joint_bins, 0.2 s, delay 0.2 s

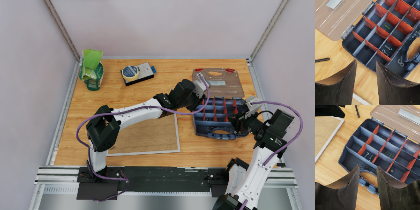R joints -36 38 43 -51 -57 -41, 208 -291 225, 79 47 -40, 51 -86 1, 30. L joints -56 111 87 -6 -1 0, 312 -156 188, 49 -72 -49, -83 -56 0, 29. Camera -155 14 969, 49 2 -87, 1 -100 -2

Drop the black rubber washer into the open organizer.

done
